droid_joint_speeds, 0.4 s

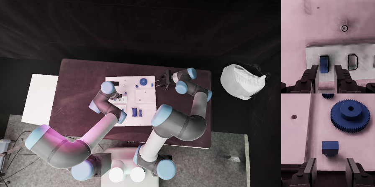R joints -208 -59 101 -106 -52 -128, 587 -235 53, -2 71 -71, 100 2 0, 31. L joints -214 -77 121 -135 -91 -32, 475 89 64, 1 -2 -100, -3 -100 2, 17. Camera 140 -86 1445, 26 -1 -97, -1 -100 1

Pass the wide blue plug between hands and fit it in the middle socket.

[0.06, 0.05, 0.06, -0.16, 0.03, 0.07, 0.64, 0.05, -0.01, 0.14, -0.56, -0.26, 0.89, 0.67]
